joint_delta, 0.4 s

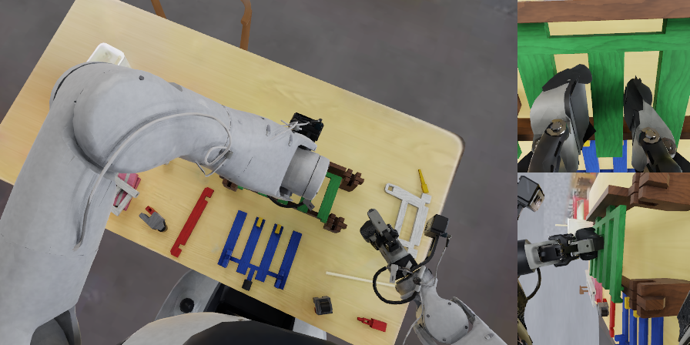R joints -37 -24 -9 -99 42 -33 -6, 390 -143 117, 63 76 -18, 2 -24 -97, 119. L joints -24 -89 51 -90 -87 36 -5, 415 44 92, 21 -1 -98, -1 -100 1, 23. Camera 204 42 920, 22 9 -97, 39 -92 0

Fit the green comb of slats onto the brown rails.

R500500500500500500500501 L502496505513510494485477
